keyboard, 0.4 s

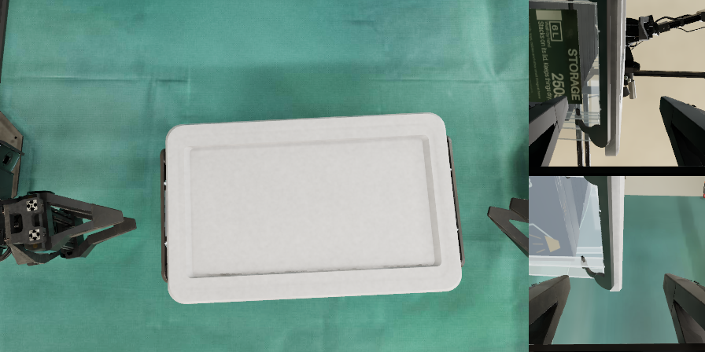R 272 624 73, -94 3 33, -4 -100 0, 64. L -171 624 67, 98 4 17, 4 -100 2, 64. Camera 790, -1 98 18, 100 1 0

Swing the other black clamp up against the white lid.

esc
